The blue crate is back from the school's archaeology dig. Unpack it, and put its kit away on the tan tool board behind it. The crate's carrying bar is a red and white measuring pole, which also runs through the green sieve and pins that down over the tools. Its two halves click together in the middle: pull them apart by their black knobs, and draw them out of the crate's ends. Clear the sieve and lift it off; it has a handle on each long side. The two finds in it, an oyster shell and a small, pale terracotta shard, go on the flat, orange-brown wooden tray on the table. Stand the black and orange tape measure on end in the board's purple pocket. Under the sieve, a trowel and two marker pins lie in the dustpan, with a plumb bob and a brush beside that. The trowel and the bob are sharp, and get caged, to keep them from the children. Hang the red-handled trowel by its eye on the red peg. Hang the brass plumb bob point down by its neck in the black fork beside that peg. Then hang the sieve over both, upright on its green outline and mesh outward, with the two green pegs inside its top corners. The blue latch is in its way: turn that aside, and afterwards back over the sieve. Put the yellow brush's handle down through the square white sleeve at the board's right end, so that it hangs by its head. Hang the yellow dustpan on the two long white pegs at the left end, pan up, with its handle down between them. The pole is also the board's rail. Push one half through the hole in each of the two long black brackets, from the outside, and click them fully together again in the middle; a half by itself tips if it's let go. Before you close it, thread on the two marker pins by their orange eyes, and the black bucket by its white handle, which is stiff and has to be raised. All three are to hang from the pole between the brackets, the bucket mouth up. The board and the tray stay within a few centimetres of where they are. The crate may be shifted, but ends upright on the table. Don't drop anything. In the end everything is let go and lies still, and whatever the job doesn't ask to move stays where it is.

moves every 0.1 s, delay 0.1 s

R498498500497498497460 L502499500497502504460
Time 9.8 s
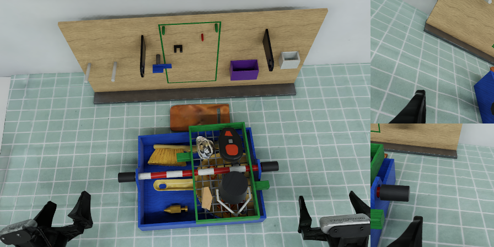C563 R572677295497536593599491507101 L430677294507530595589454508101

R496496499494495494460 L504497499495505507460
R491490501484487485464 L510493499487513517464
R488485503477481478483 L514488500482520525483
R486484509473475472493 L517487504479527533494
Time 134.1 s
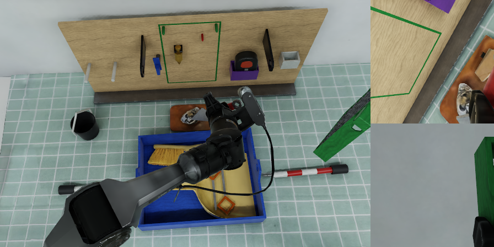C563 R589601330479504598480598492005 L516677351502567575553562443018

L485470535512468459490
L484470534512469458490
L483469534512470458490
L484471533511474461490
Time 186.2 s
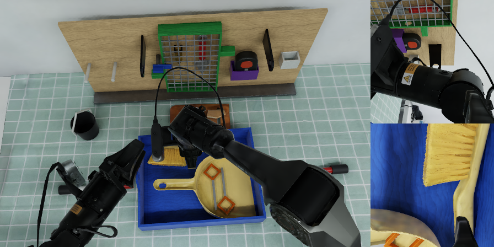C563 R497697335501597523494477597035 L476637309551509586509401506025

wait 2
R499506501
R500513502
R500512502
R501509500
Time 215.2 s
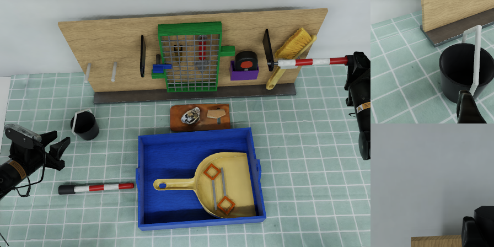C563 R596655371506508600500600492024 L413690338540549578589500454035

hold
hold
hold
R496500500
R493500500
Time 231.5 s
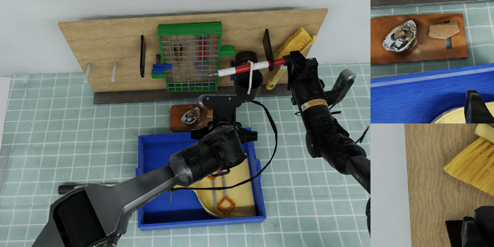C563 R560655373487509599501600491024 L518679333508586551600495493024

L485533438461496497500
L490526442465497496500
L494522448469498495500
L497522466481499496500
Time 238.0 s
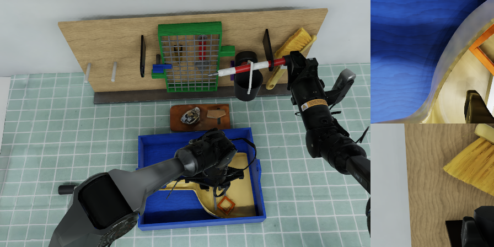C563 R560655373487509599501600491024 L512710308500600492600500505024

L499504500
L499504500
L499504500
L500503500
L500503500
L500503500
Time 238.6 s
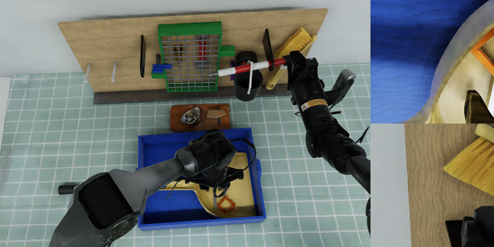C563 R560655373487509599501600491024 L512711308500600492600500505024

L500502500
L500502500
L499502500
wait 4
L500501500
L500502500
L500501500500500500475
L500501500500500500475
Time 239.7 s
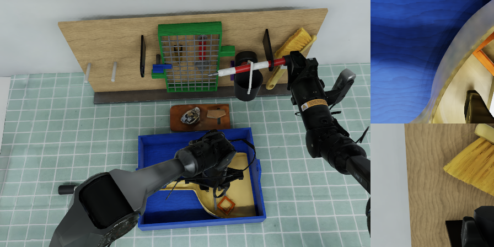C563 R560655373487509599501600491024 L512712308500600492600500506018

L499501500500500500489
L499501500500500500495
L500501500500500500495
L500501500500500500495
L500481500503500496495
L500462500505500493495
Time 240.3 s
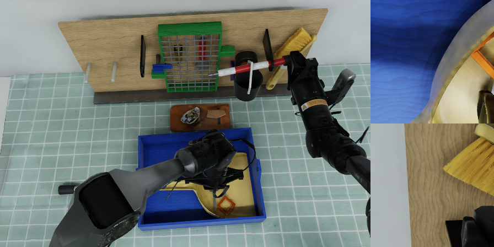C563 R560655373487509599501600491024 L512712308501600493600500506005

L500447503509500489495
L501439506513501487495
L500447519523507485495
L499457531531513485495
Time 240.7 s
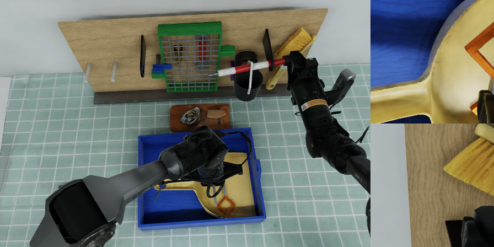C563 R560655373487509599501600491024 L512697308511599502599489505005

L497463543541520485495
L495463549546524485495
L492460552548527485495
L489457553549527485495
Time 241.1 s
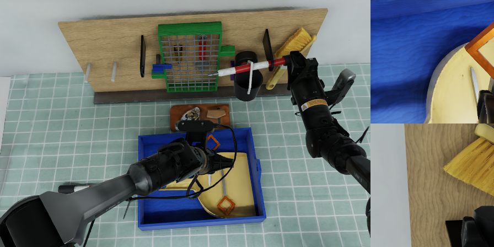C563 R560655373487509599501600491024 L510688321531588536595476479005

L490457549547527484495
L493457543545528482495
L499458540540527480495
L503458538537527477495
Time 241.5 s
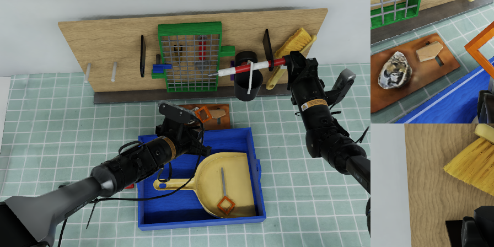C563 R560655373487509599501600491024 L505680336554561558582478448005

L506462538532525474495
L505469537528525472495
L505473531519517480495
L504477524512511489495
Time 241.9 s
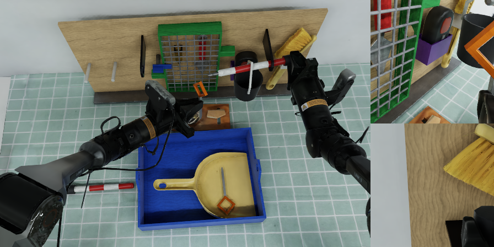C563 R560655373487509599501600491024 L505670352582518555557480420005

L504483512507505496495
L504489504504503498495
L502492501502502498495
L502493500
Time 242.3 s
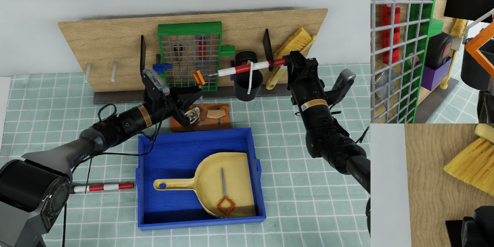C563 R560655373487509599501600491024 L505667357586509551552482416005

L503493500
L503493500503501499495
L503493500
L503493500
L502493501
L502493501
L502493501
L502493501
L501493501
L502493501
L502494501
L501494501
L501494501
L501494501
L502494501
L502495501
L501495501
L501495501
L501494501
L501495501
L502495501
L507495501
L511495502
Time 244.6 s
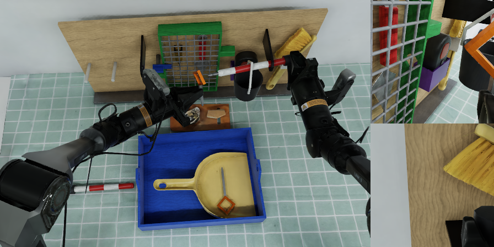C563 R560655373487509599501600491024 L505666357586509550551482416005

L514496503
L517497503
L512498503
L507498502
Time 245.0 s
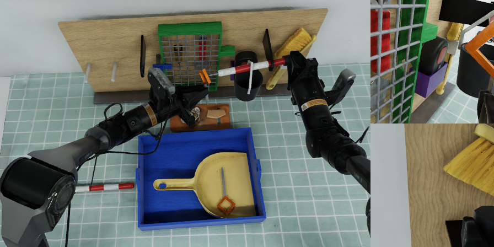C563 R560655373487509599501600491024 L509666358586508550550482415005

L503497502
L502496502
L502497502
L502497501
L502497501
L502497501
L502497501
L502497501
L502497501
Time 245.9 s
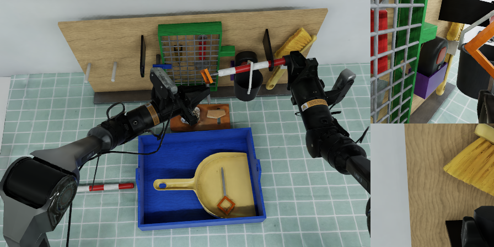C563 R560655373487509599501600491024 L510666358586508550550483415005

L502497501
hold
hold
hold
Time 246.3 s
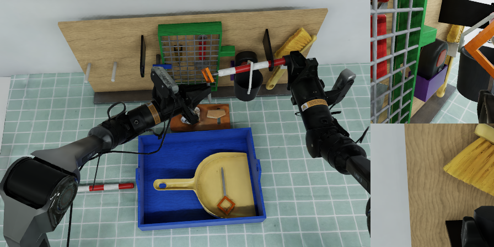C563 R560655373487509599501600491024 L510666358586507550551483415005

hold
L504500500
L509499500
L508499500
L504501500
hold
L500502501
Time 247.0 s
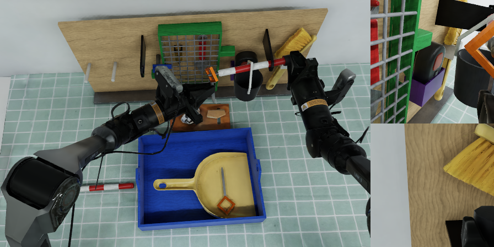C563 R560655373487509599501600491024 L513665358586507550550484415005

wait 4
L503502501499501500495
L506502502
L505502502
L504502500
L502501499
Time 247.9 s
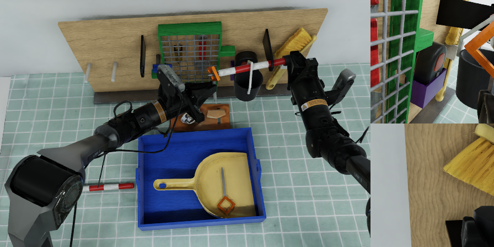C563 R560655373487509599501600491024 L514666359586507550550484415005

hold
hold
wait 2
L504501499
L507500500
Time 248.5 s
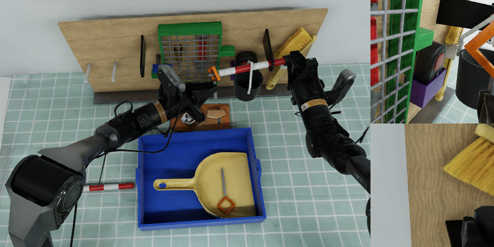C563 R560655373487509599501600491024 L514666359586507550550483415005

L510501500
L510501501
L512500502
L513500503
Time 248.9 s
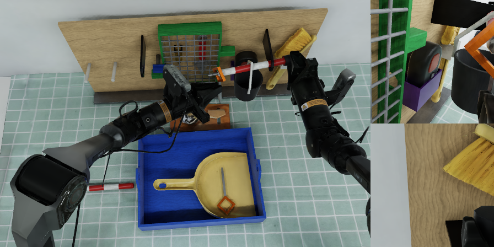C563 R560655373487509599501600491024 L517666359587508549549484415005

L517499505
L520499505
L514499504
L507500503
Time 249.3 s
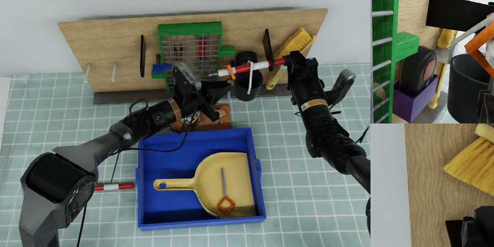C563 R560655373487509599501600491024 L522666360587508549549484414005

L501500502
hold
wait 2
L499501502
L499503501
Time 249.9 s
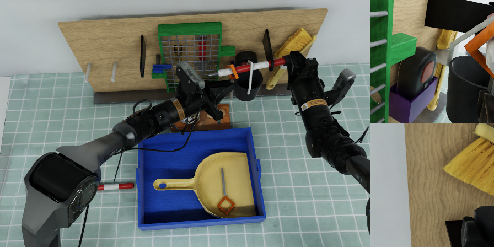C563 R560655373487509599501600491024 L524666360587508549550484415005

L499503501500499500529
L499501501501500500529
L500501500501500500521
hold
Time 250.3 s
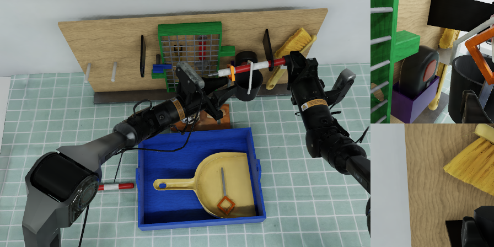C563 R560655373487509599501600491024 L524667361586508550550483415031

hold
hold
hold
hold
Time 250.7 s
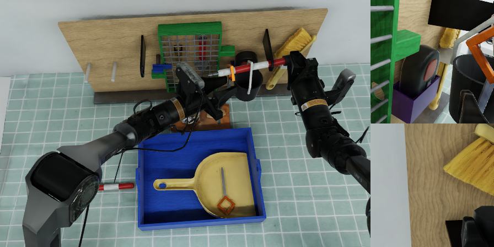C563 R560655373487509599501600491024 L524667361586508550550483415033

hold
L487501490
L474501481
L469501462
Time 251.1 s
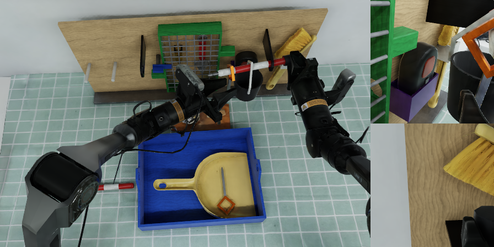C563 R560655373487509599501600491024 L523668359587509549550483415033

L470496450
L485502454506499508490
L500509463512500516490
L514521477518502529494
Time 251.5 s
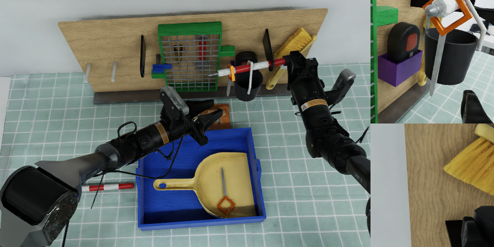C563 R560655373487509599501600491024 L516669345586511549550488415027

L520530488522503538500
L521534492524506544500
L520532494526508545500
L516531491525511546500
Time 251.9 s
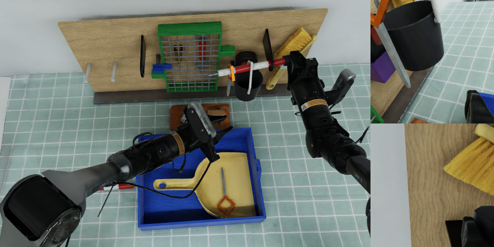C563 R560655373487509599501600491024 L522677339582530549544522413024

L513531488523513546500
L508529484521515546500
L505526481520517546500
L501523477520520546500
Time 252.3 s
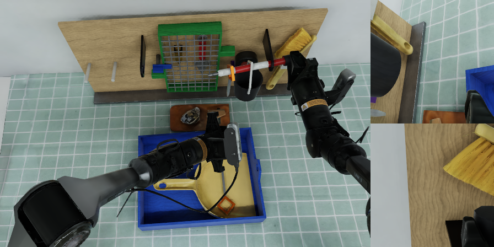C563 R560655373487509599501600491024 L527686335569555548510559420024

L498520475519522546500
L494516471515524546500
L491512469513524546500
L486508465511526545500
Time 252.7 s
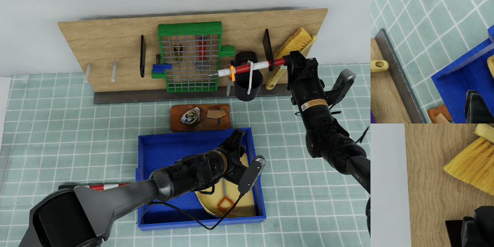C563 R560655373487509599501600491024 L529691327548574547458566438024

L483505463509528545500
L480501461506529545500
L478497459505530545500
L476497461502527541500
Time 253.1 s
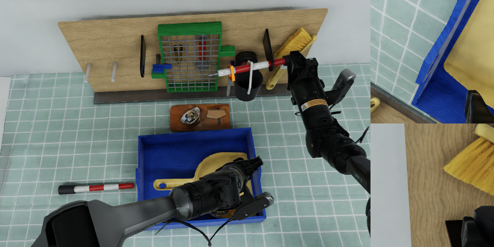C563 R560655373487509599501600491024 L526692313521588543411535470024

L476498465501525537500
L481509482500515524500
L487519495500507513500
L492517503500501506500
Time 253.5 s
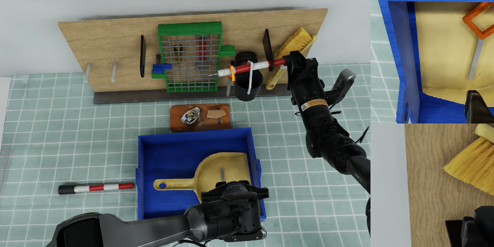C563 R560655373487509599501600491024 L521692303502591541400503496024

L493512504500499503500
L493505504
L493502504
L493501504501498502500
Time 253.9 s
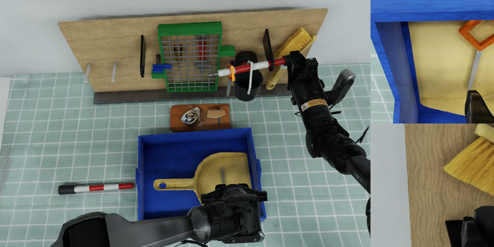C563 R560655373487509599501600491024 L521695302500592540400501498024

L493501505501498502500
L493501504501498502500
L493501505501498502500
L493501505501498502500
L493501505501498502500
L493501505501498502500
L493501504501498502500
L494501504
L496501503
L497500503
L497500502
L497500502
L497500502
L497500503
L496500503
L497501502
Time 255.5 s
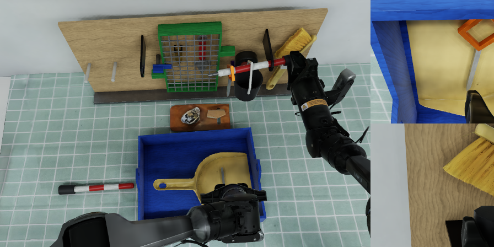C563 R560655373487509599501600491024 L521695302500592540400501497024

L497501502
L497500501
L497500501
L497500501
L498510504
L498520507
L498528508500498501500
L500531508
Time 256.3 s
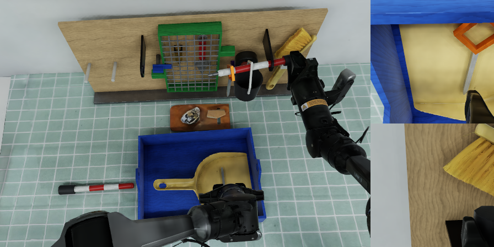C563 R560655373487509599501600491024 L520699303498591540400499496024

L500527507
L500524507
L500519506501499499500
L501515505
